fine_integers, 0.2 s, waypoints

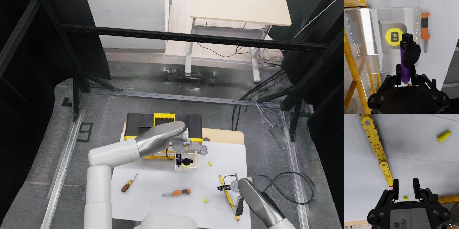R 337 -264 77, 13 23 -96, -27 94 19, 26. L 409 -11 234, -12 -9 -99, -99 -8 12, 16. Camera 56 15 1346, 48 3 -87, 10 -99 2
33662,-26448,7670,-3853,29340,3186,2609,40900,-1060,23443,22062,-20254,-374,1590

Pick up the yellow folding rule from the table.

33415,-27887,6995,-4706,29608,2046,2670,41354,-1746,23433,22324,-20641,-789,0
